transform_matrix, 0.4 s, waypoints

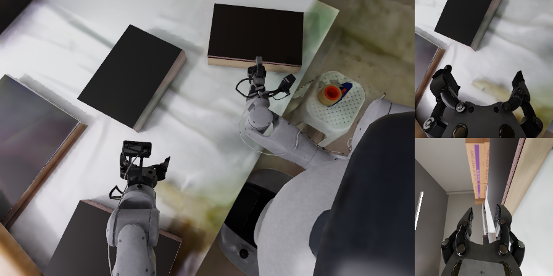R 334 -456 123, 43 -89 -14, -7 12 -99, 50. L 469 44 193, 48 -57 -67, -85 -49 -20, 121. Camera 260 33 877, 11 -19 -97, -86 -51 0
right matrix: -0.899 -0.067 0.433 0.334 -0.438 0.120 -0.891 -0.456 0.008 -0.990 -0.137 0.123; gripper: 0.050
left matrix: 0.216 -0.851 0.478 0.469 -0.666 -0.486 -0.566 0.044 0.714 -0.196 -0.672 0.193; gripper: 0.121

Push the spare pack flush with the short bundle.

done
